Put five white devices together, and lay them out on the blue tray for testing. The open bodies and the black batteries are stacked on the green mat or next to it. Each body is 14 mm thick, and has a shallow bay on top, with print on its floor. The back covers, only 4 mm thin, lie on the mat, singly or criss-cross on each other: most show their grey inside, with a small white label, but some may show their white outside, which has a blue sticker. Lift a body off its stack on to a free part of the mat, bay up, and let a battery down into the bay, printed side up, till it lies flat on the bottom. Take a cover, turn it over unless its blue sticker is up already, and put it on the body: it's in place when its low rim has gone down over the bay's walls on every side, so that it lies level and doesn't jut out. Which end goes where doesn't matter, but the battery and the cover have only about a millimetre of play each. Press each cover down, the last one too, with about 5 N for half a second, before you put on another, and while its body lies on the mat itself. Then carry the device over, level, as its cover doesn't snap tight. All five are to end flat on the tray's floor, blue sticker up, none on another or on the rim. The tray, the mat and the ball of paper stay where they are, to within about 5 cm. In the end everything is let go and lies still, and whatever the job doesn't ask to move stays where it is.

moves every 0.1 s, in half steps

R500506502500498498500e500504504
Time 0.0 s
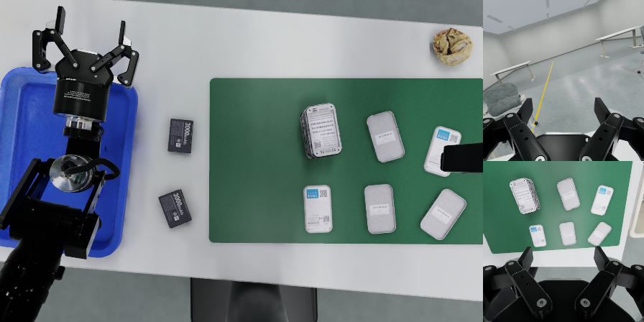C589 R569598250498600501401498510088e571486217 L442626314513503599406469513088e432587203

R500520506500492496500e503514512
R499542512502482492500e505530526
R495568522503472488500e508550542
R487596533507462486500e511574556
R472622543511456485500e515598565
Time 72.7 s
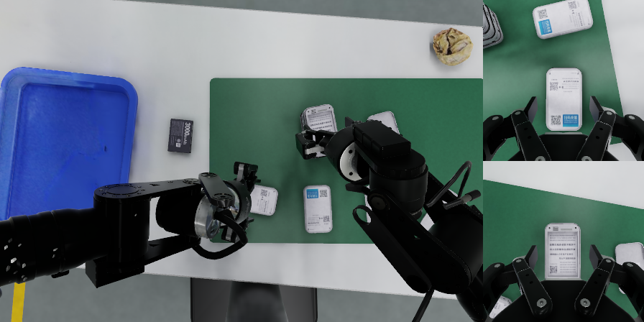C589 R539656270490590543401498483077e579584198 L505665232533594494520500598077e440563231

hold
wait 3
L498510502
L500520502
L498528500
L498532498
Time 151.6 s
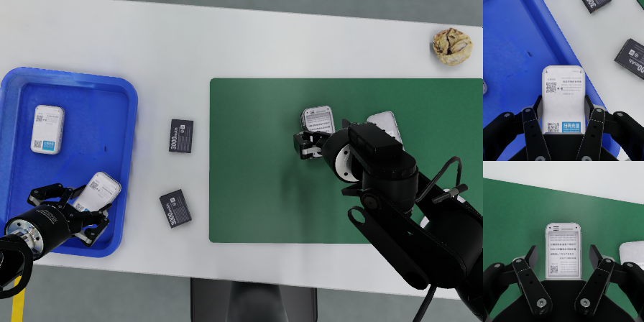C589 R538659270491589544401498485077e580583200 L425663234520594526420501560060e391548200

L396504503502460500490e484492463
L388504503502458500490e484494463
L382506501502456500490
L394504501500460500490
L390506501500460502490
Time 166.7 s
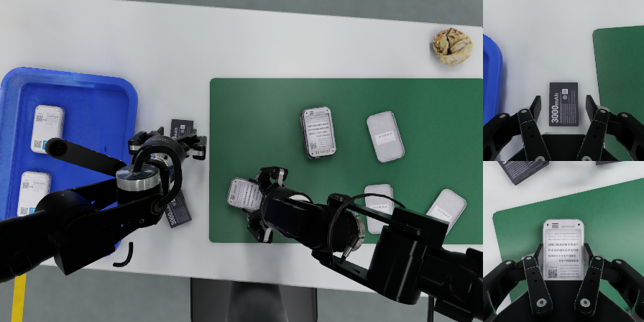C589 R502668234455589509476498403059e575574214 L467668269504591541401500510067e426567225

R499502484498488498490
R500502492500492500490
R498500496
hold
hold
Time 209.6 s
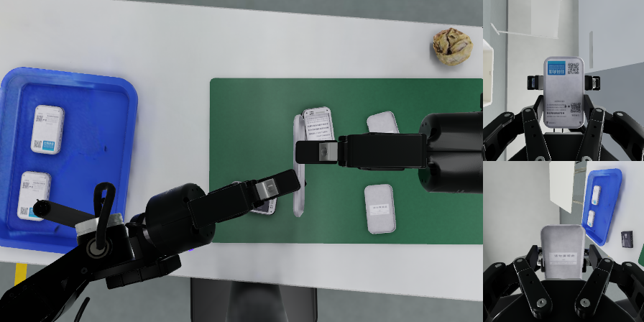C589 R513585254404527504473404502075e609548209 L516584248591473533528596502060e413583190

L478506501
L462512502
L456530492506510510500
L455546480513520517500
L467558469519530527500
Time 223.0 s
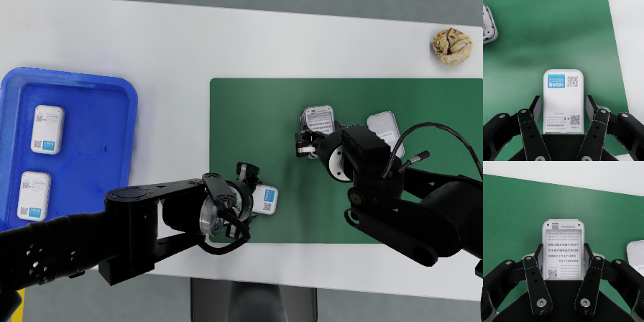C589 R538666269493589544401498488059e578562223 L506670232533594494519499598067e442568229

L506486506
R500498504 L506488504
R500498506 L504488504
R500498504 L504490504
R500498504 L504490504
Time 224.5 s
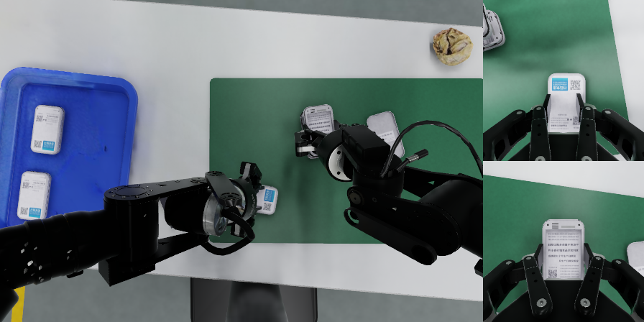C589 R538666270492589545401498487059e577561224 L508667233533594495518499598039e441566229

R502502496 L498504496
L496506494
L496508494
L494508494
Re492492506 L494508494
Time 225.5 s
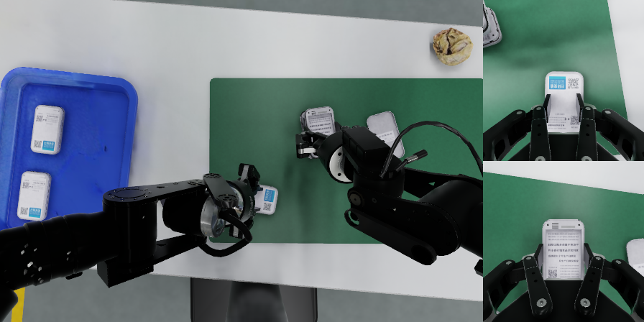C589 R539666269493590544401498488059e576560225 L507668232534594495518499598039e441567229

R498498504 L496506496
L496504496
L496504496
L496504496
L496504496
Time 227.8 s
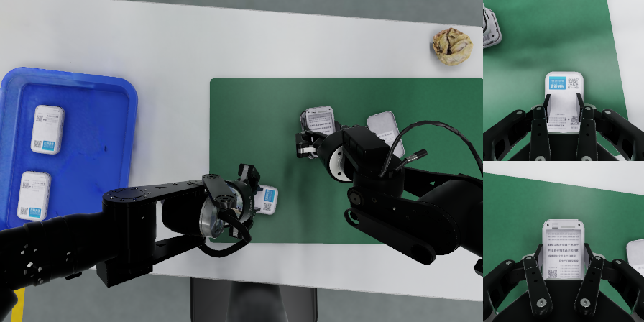C589 R539666269493589544401498488059e576560225 L507668232534594495518499598039e441567229

L500498502498502502538
L502496502498502502527
L506494504500500500509
L506494504
L506496502
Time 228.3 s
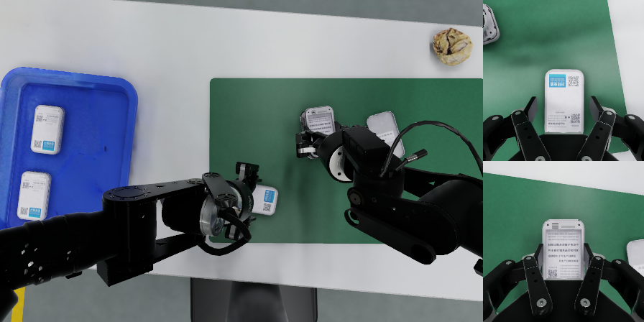C589 R539666269493589544401498488059e576560225 L506669232533594494518500598077e441567229

L506496502
L506496502
L498506500
L490518496
L490526498
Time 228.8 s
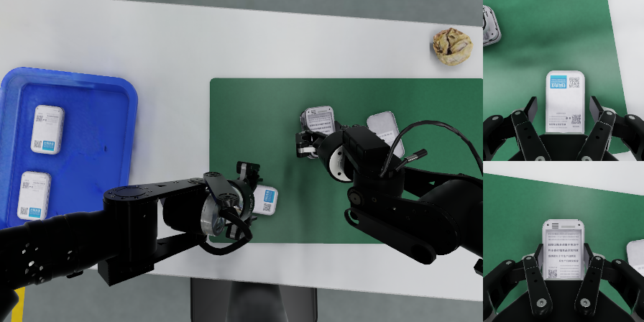C589 R539666270493589544401498487059e576560225 L506669233533594494518500598077e441567229

L490534498
L492530496
L492524496
L494518494
L494512494
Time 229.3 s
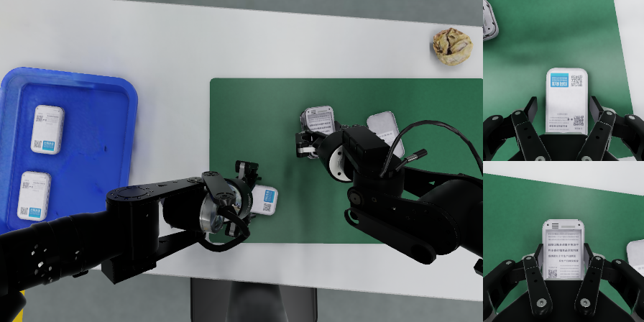C589 R539666270493589544401498487059e576560225 L506672233533594495518499598077e442569228

L494510494
L494508494
L496506494
L496504496
L498502496500502500473
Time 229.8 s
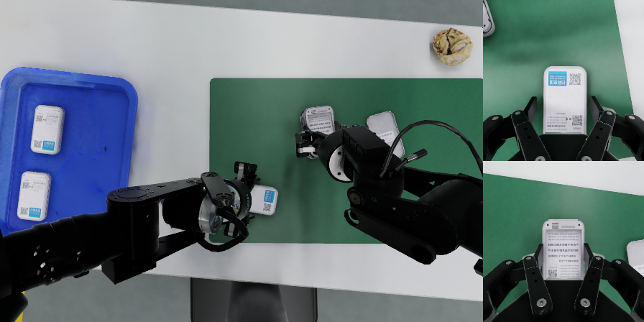C589 R539666270493589544401498487059e576560225 L505673232533594494518500598073e442569228

L500500498500500500473
L500500500500500500482
L500500500500500500491
L500500500500500500491
L500500500500500500491
L500496500
L500494500
L500486500
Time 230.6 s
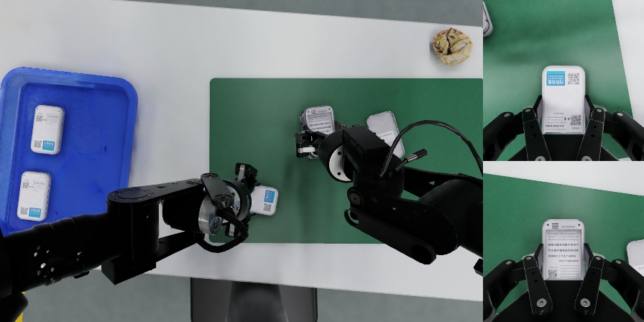C589 R539666270493589544401498487059e576560225 L505673232533594494519500598060e442569228

L500480502
L473474519500484500490
L448472534502470500490
L446474537502468500490
L430474545502458500490
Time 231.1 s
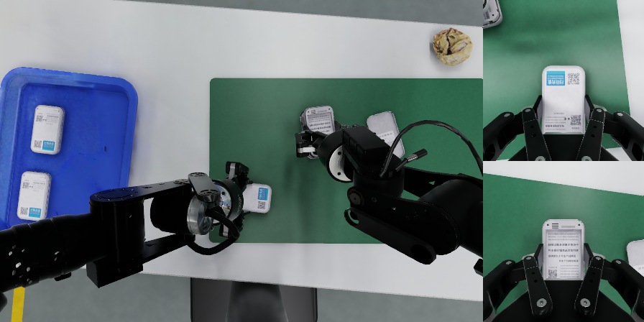C589 R539666270493589544401498487059e576560225 L501670234533594496511500599060e437568228

L416476548500452500490
L428480541500458500490
L416478546500452500490
L410476548500448500490
L422480542502456498490
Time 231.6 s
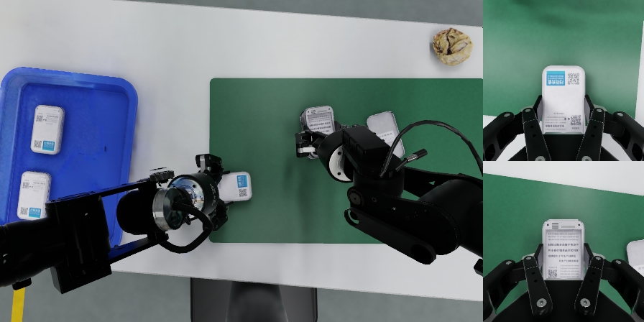C589 R539666270493589544401498487059e576560225 L492668238533594502492500600060e427566226

L412478546502452500490
L406478550502448500490e431474479
L420480544500456500490e445474486
L412480548500452500490
L406478550502448498490
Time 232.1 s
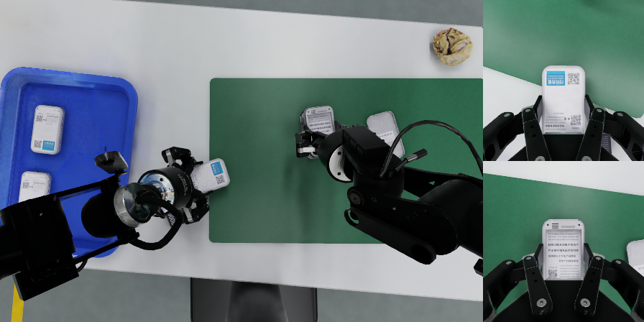C589 R539666270493589544401498487059e576560225 L479666244531594510468500595060e417563222

L420480546502454498490
L412480548502450498490
L406480550502446500490e453474478
L420482544502454500490e463474486
L412482548502450500490
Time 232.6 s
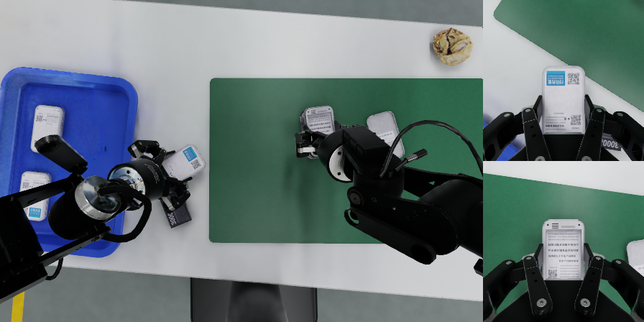C589 R539666270493589544401498487059e576560225 L467663250528594517447500585060e410561219

L406482550502448500490
L418484546502456500490
L412482552502450498490
L404484552502446498490
L416486546502454500490
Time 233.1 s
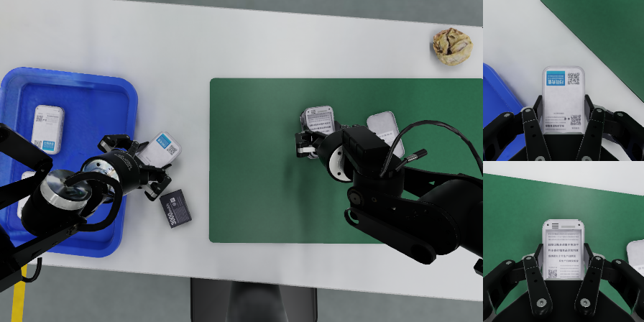C589 R539666270493589544401498487059e576560225 L456662256524594523429500571060e406558217

L408486548502450500490
L402486550502448500490
L416486544502454500490
L408488548500450500490
L402488552500446500490
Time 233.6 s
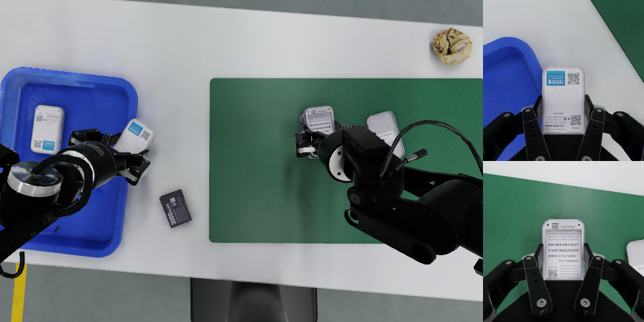C589 R539666270493589544401498487059e576560225 L444661261518594528415500553060e403557214

L416490546500454500490
L412494546502454500490
L416496542502454500490
L418498542502456500490
L434496535502464500490e498494502
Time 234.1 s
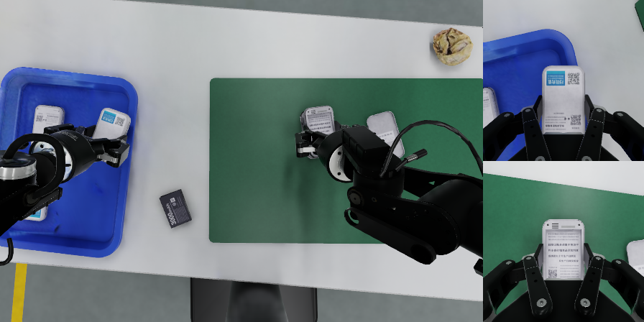C589 R539666270493589544401498487059e576560225 L434660267512594531406500535060e401557212

L441502533502468500490e502498504
L449506528502472500490
L455508528502476500490
L463510526502480500490
L473510521502484498490
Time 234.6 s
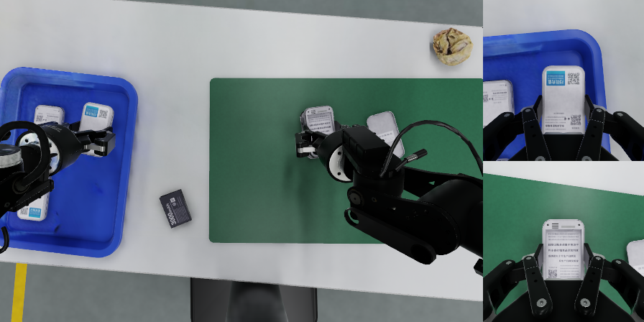C589 R539666270493589544401498487059e576560225 L426662270507594532402500522060e402557213

L477510519502486498490
L481510517502488498490
L481510515502488498490
L485508515502488498490
L489506515502490498490
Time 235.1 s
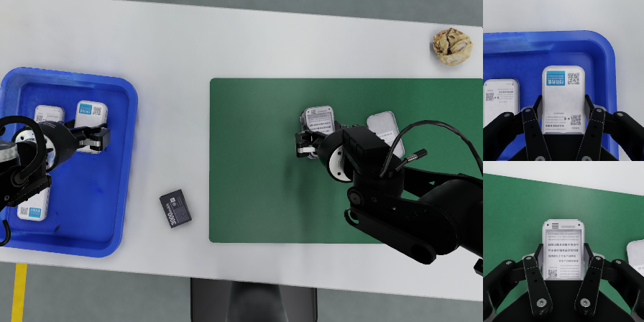C589 R539666270493589544401498487059e576560225 L422664272505594533401500515060e403558213

L495502512502494498490
L498500510
L500498508
L502498508
L502498508
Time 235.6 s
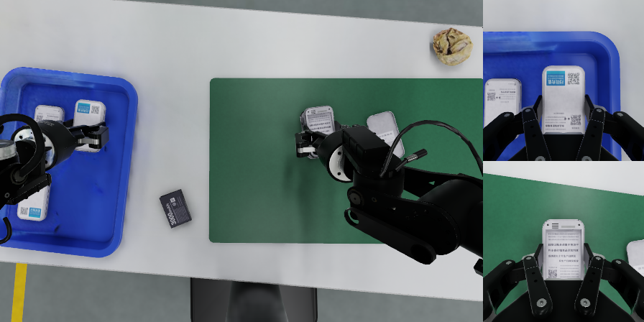C589 R539666270493589544401498487059e576560225 L422664272505594533401500514060e403559213

L502496506
L502498506
L502498504
hold
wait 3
R494500498500496500490e500500500
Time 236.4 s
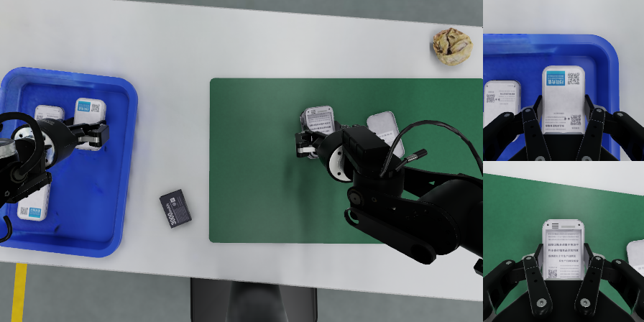C589 R539666270493589544401498487059e576560225 L422664273505594534401501513060e403559213

R480500495500488502490e498502500
R455500488502472504490e496504500
R427500475502454506490e492506498
R400500458502436506490e488510499
R379502439502420506490e486512497
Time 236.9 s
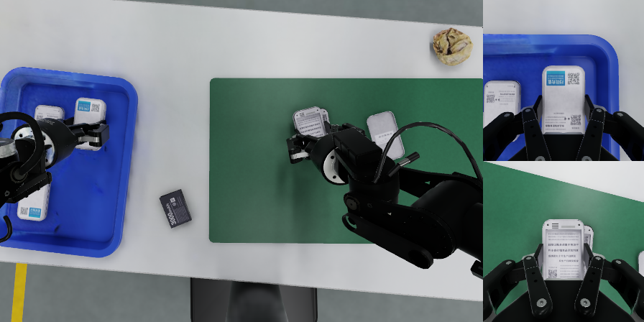C589 R534666269486589544403497476059e576560225 L422664273505594534401501513060e403559213

R364504418502406506490e482514495
R359504398502394506490e480516495
R360504378500388504490e480516495
R372506364500384502490e478518493
R387508357500386498490e478518493
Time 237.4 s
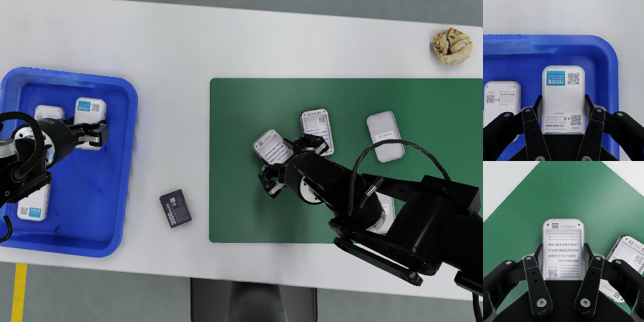C589 R515666257465588533425495434059e573562225 L422664273505594534401501513060e404559213

R407508356500390496490e480516493
R426508363500398494490e480516493
R444508376500410494490e482514493
R461508398502426492490e484512495
R474506421502444494490e488510495
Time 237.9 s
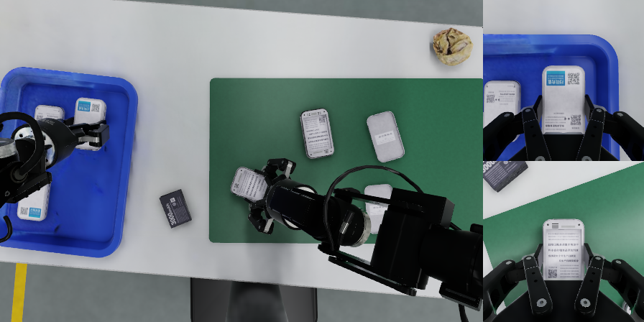C589 R504667239455588514465497406059e570564224 L422664273505594534401501513060e404559213

R483506445502462496490e492508496
R490504462500474498490
R493502474500484498490
R495502482498490498490
R497502486498494498490
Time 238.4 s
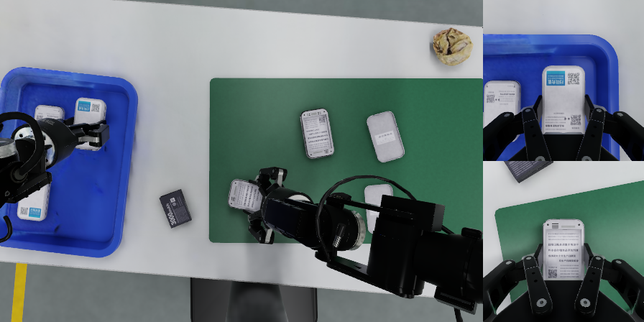C589 R503668234455589508479498402059e569564224 L422664273505594534401501513060e404559213

R498502490
R500502492
R500502496
hold
hold
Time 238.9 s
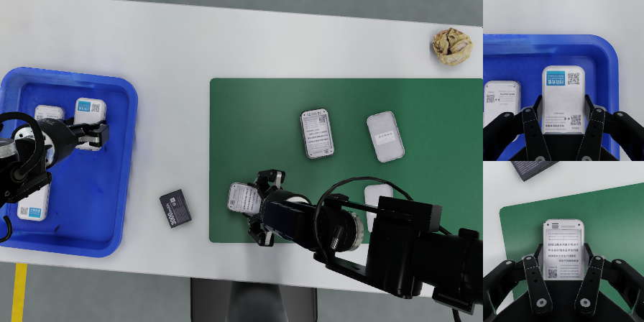C589 R502668232456589506481497402059e569565223 L422664273505594534401501513060e404559213

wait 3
R500510502 L500510500
R500522502 L500522500
R498532500 L500530500500498502490
R498530500 L502536498
R498528500 L502540498
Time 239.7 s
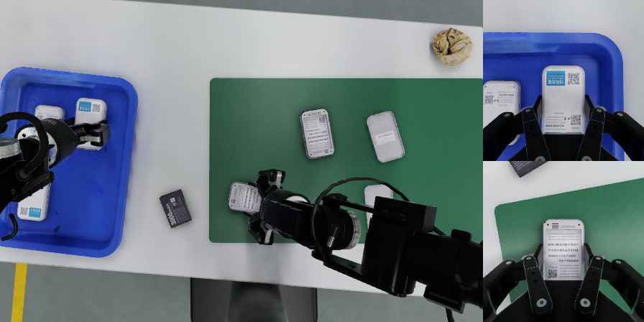C589 R503671232456590506480497402059e568566223 L421666273504594534401500513060e405561214

R498520500e499522484 L502540498
R498512500e503520484 L504540498
R498506500 L504536498
R498504500 L504532498
L504524498
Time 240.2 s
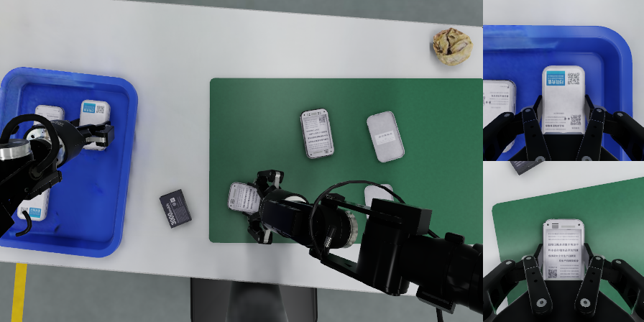C589 R502673232456589506481497402059e567569221 L421671274504594534401499512060e408564214

L504518498
R502500502502500500516 L504512498
R502500502502500500516 L504508498
R502500500500500500512 L504506498
R498498500 L504504498
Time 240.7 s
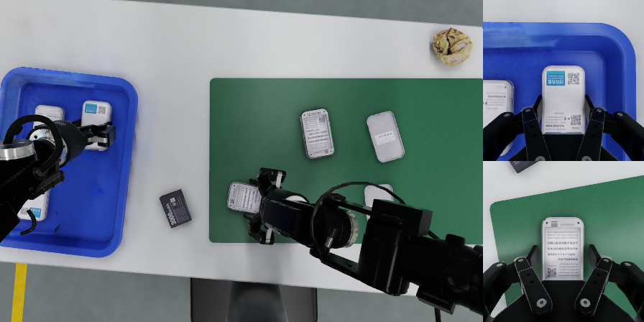C589 R503673232456589507481498402073e568569220 L421673274504594534401499512060e409565214

L504504498
hold
hold
R498496500
R498492500
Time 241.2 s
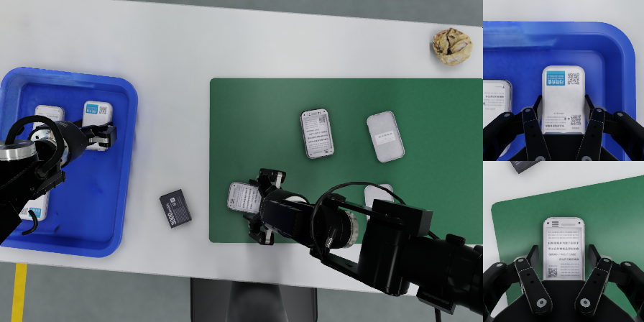C589 R502673232456589506481497402073e568569220 L422673273504594534401500512060e410566214

R498480502 L500500498498500500514
R500472502 L500500498498500500507
R502466504e526490505
R502464504e528490503
R502462506
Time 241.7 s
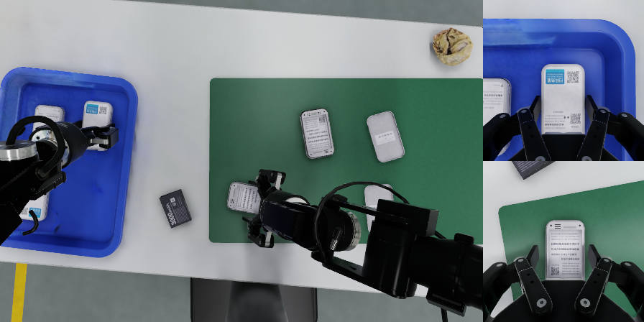C589 R502669231455589506481497402073e570568221 L422673273504594533401500512067e410566214

R502468506 L498498502
R502476506 L500496504
R502484506 L500496504
R502490506 L500494504
R502494506 L498492502
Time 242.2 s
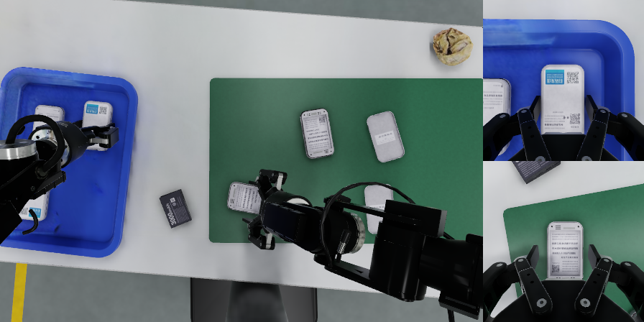C589 R502666231456589506481497402073e572567221 L422673273504594533401500513067e410565215

R500498506 L498486502
L496482502
L496480500
L496480500
L496480500
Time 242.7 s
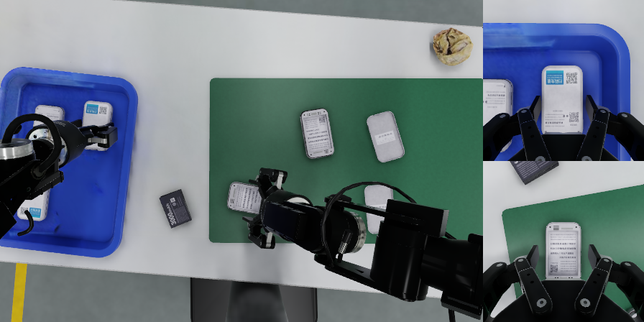C589 R502666232456589506481497402073e573567221 L422671273504594533401500513067e408564214

Re506510492 L496480502
Re506510490 L498482502
R498502494 L498484502
R500502492 L498484500
R502502494 L498486500
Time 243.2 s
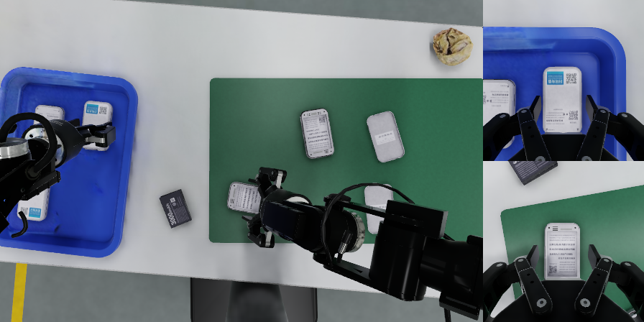C589 R502666232456589507481498402073e573568220 L422669273504594533401500513067e407562214

R502500496 L496486500
L496488500
L496488502
L498488502
L498490502
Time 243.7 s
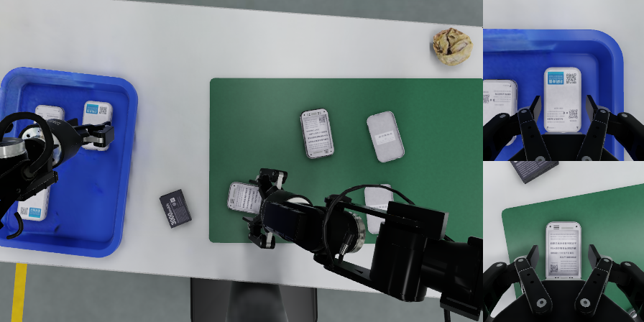C589 R502666232456589506481497402073e573568220 L422667273504594533401500513067e406561214

L498490500
L498490500
Re504506494 L496490500
Re504506494 L496490500
R500500504 L496490502
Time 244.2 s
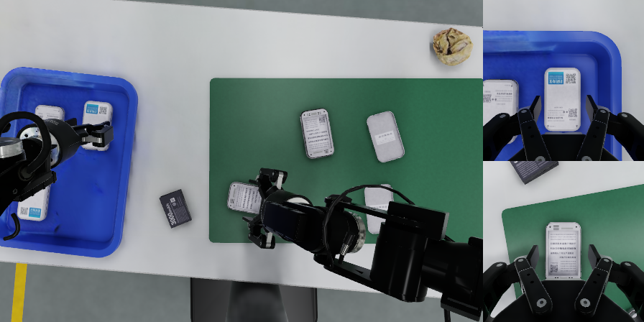C589 R502666232456589506481498402073e573568220 L422666273504594533401500513067e405561214

L498490502
L498492502
L498494500
L496496500
L496496500
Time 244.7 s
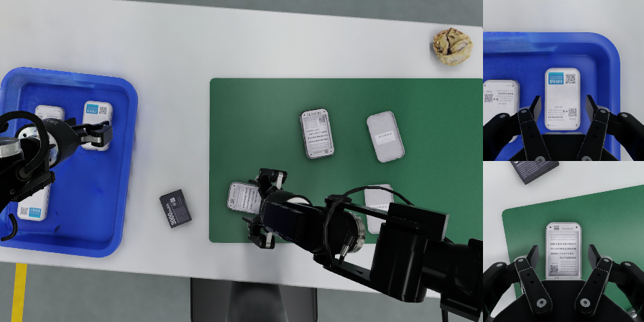C589 R502666232456589506481497402073e574569219 L422665273504594533401500513067e404560214

L496498500
L498498500
hold
hold
hold
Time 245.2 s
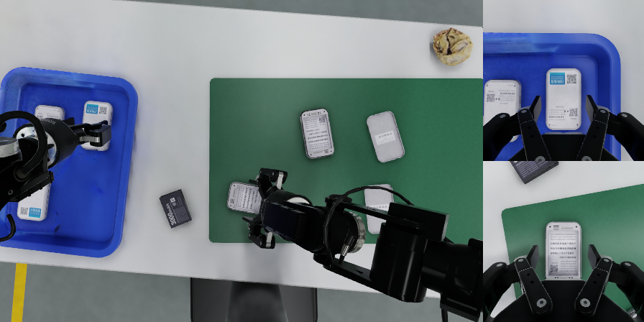C589 R502666232456589506481497402073e574569219 L422664273504594533401500512067e404560214

hold
hold
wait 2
R498498504
hold
hold
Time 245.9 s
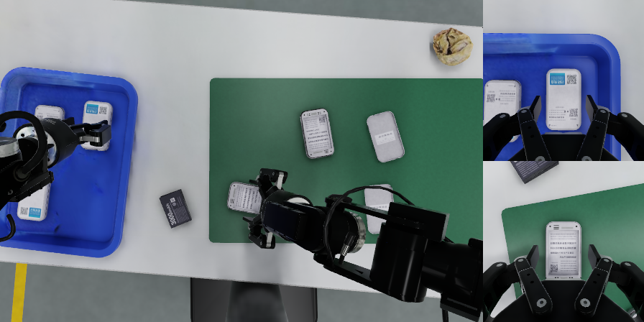C589 R502666232456589506481497402073e574569219 L422664273504594533401500512067e404560214

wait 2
R504500500e504500500
R514502501498508500500e508498500
R530506505494516498500e516494501
R552508510490528496500e528490501
R575512515486542495500e538484500
R599514520482554493500e548480500
R623518522477566489500e556474499
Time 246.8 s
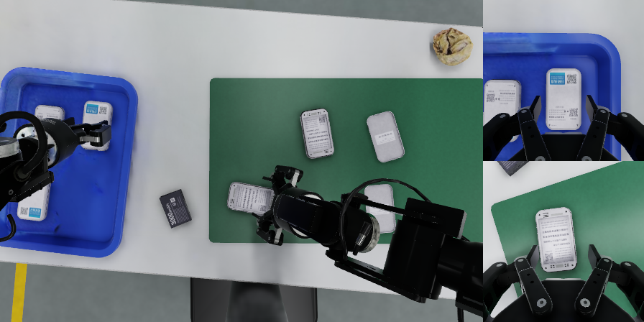C589 R510667234458590508466493406073e578567219 L422665273504594533401500512067e404560214

R645518521475576485500e564468499
R665520521473586483500e568464497
R683518514473594479500e572460495
R697516507473598475500e574458491
R704512497473602473500e574456489
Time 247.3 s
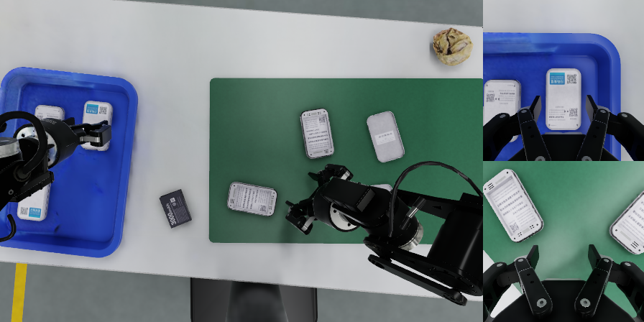C589 R531670237470595512431487428073e587563219 L422665273504594533401500512067e404560214

R708508487471602471500e571454487
R703504475473600469500e569454485
R695500465473594469500e563456483
R678496458475588471500e557460481
R656492455477578473500e549464484
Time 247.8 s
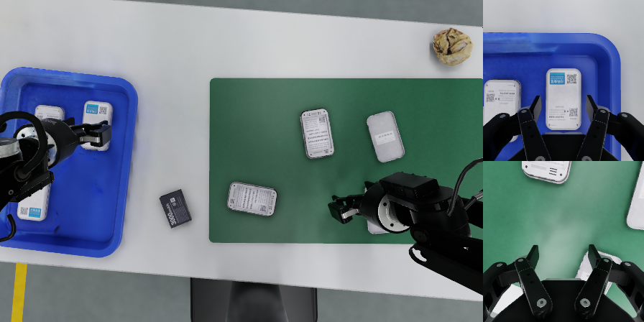C589 R555670235486599510407491464073e595557217 L422665273504594533401500512067e404560214

R630490456479564477500e541468484
R598492462483550483500e532476489
R569494471487534489500e522482491
R545496478492522492500
R529496485496514494500
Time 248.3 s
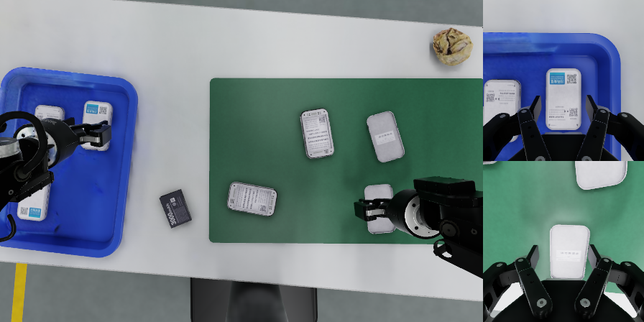C589 R570669230497600504401497490073e600554216 L422665273504594533401500512067e404560214

R518498489496508496500
R512498493498506498500
R508498494
R506500496
R504500498
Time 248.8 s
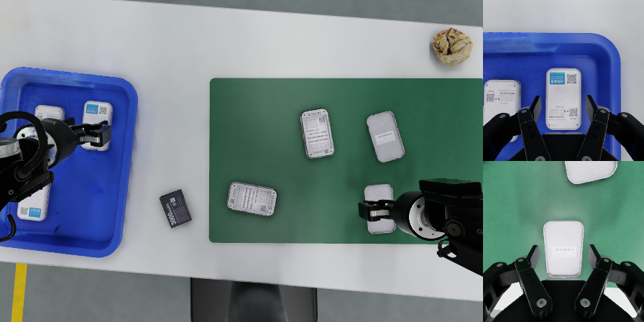C589 R572669229498600503400498494073e600553215 L422665273504594533401500512067e404560214

hold
hold
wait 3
L510500492500516498500
L519498481502532498500
L527498473502548498500
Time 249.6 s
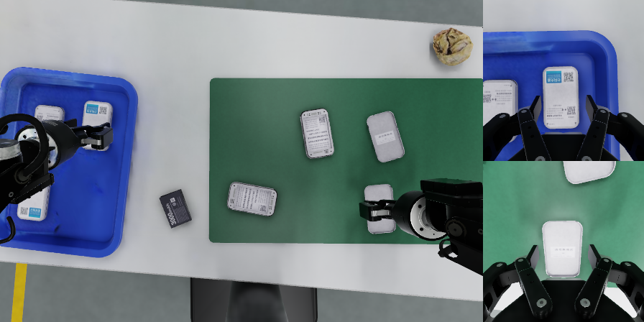C589 R572669230498600503400498494073e601553215 L423665272506594533402500517067e404559213

L531494469502558498500
L534494464502564498500
L538494460502568498500
L540494456500570498500
L540494456500572498500
